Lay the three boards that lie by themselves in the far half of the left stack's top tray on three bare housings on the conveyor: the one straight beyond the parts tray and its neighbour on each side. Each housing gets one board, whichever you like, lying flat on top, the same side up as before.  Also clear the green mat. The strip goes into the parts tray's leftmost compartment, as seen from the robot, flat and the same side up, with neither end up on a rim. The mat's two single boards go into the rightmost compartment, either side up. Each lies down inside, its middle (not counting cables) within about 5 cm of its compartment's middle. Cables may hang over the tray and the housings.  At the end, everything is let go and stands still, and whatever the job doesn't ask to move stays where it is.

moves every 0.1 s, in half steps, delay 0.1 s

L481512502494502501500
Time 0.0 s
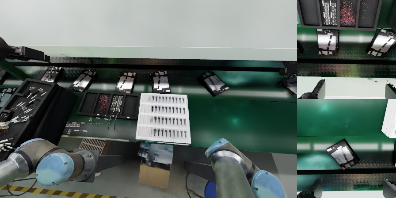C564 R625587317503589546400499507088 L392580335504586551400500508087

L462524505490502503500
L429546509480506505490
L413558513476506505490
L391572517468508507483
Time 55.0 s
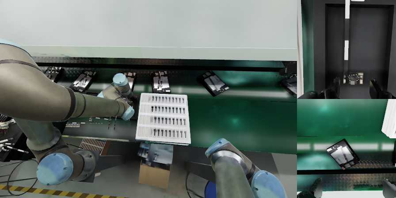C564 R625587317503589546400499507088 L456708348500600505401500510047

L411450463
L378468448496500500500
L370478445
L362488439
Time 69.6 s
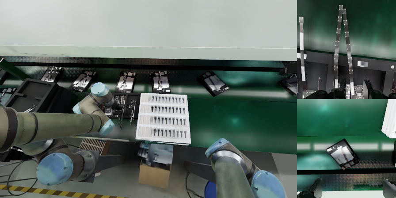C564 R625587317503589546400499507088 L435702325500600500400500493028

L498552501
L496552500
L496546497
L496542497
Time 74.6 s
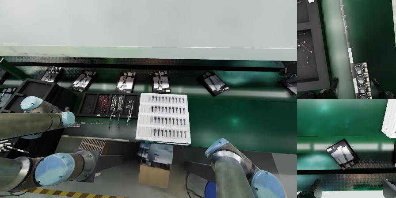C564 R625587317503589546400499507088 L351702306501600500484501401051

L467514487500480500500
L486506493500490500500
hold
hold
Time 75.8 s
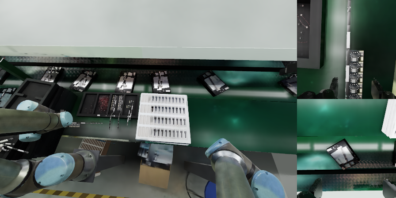C564 R625587317503589546400499507088 L345707304500600501498501400052

L501564497
L501556497
L501542497
L500524500
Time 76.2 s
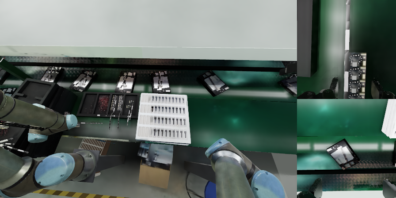C564 R625587317503589546400499507088 L345717304500600501498501400052

L500518500
L498508501
L500504500
hold
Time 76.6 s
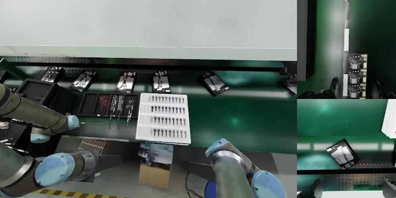C564 R625587317503589546400499507088 L345719304500600501498501400052

hold
hold
L500502500500500500471
L500502500500500500471
L500502500500500500474
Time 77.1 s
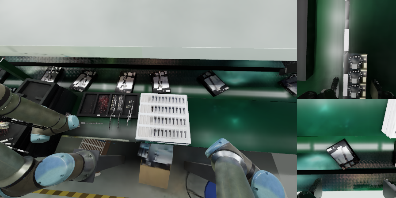C564 R625587317503589546400499507088 L345720304500600501498501400041

L500500500500500500490
L500500500500500500491
L500500500500500500491
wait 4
L503484501
L507468501
L513430500
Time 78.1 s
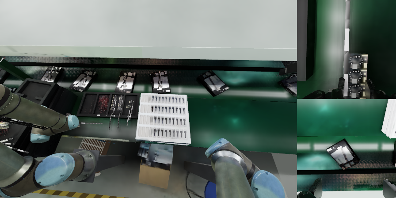C564 R625587317503589546400499507088 L346718304500600500498500400033

L519406498
L521374499
L521364499
L518372500
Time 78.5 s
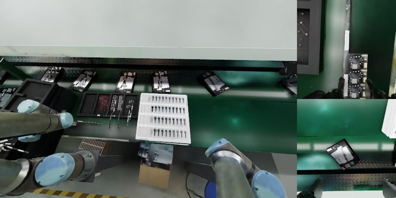C564 R625587317503589546400499507088 L349700303501600500498500400033

L513392500
L507440501
L503474501
hold
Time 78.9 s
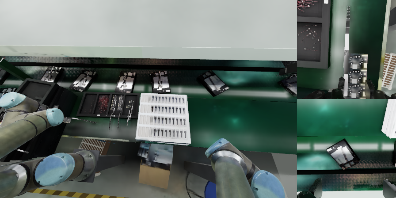C564 R625587317503589546400499507088 L351683303500600500498500400033

hold
hold
hold
hold
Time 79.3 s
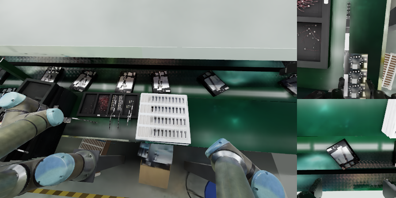C564 R625587317503589546400499507088 L351683303500600500498500400033

hold
hold
hold
hold
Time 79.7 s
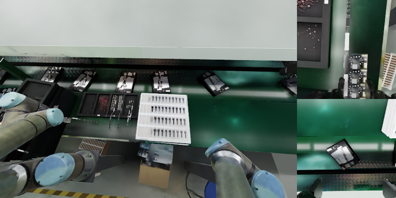C564 R625587317503589546400499507088 L351683303500600501498501400033

hold
hold
hold
hold
hold
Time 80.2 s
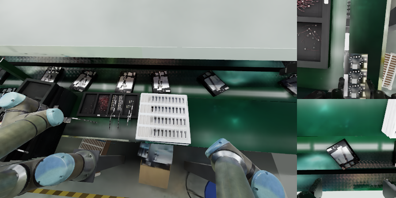C564 R625587317503589546400499507088 L351683303500600501498501400033

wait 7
L509496514500538500490
L517494527500576500490
L524492537500604500490
L524492537500606500490
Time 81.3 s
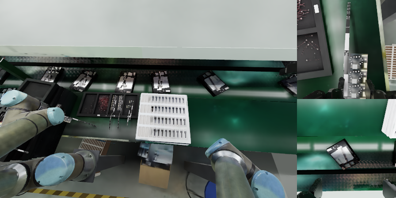C564 R625587317503589546400499507088 L353683306500600501469501405033

L525490539500608500490
L526490541500608500490
L529494546500606500490
L530496550500606500490
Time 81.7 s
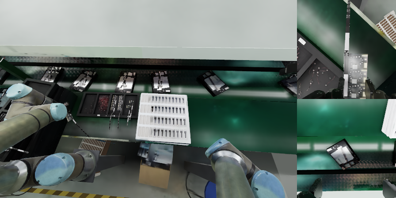C564 R625587317503589546400499507088 L358681313501600500415501447033

L537506569500594500490
L541516582500582500490
L538550599500546500490
L531578603500518500490
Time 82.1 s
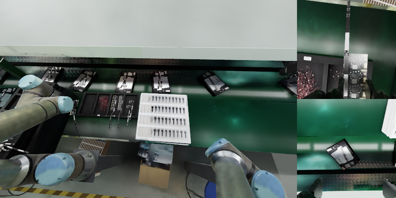C564 R625587317503589546400499507088 L365683326501600500400501502033

L519602595
L511606583
L503588558
L501570544
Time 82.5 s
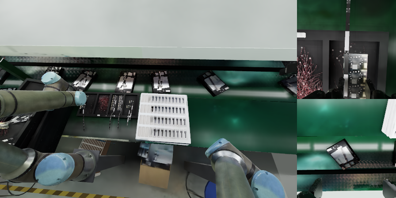C564 R625587317503589546400499507088 L368700343501600500400501505033

L500548529
L501542521
L501534511
L502536508
